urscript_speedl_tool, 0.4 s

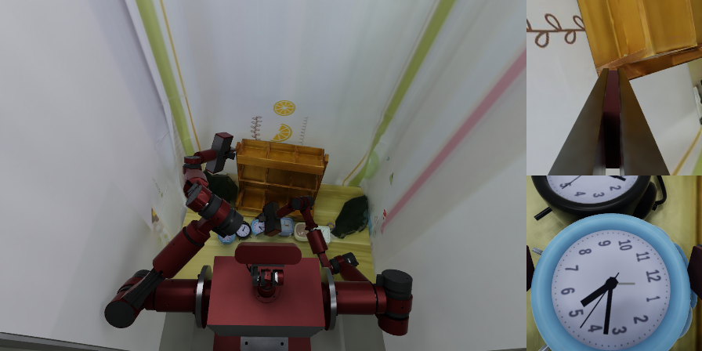R -2 1359 616, -61 79 -3, -6 0 100, 92. L -121 962 802, 40 61 68, -32 79 -52, 0. Camera 1401, 1 82 57, 100 -2 0

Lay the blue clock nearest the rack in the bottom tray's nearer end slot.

speedl(in_tool([-0.001, 0.000, 0.003, -0.01, 0.00, 0.00]), a=5) # right
rq_move(114) # right
speedl(in_tool([0.000, 0.000, 0.000, 0.00, 0.00, 0.00]), a=5) # left
rq_move(255) # left
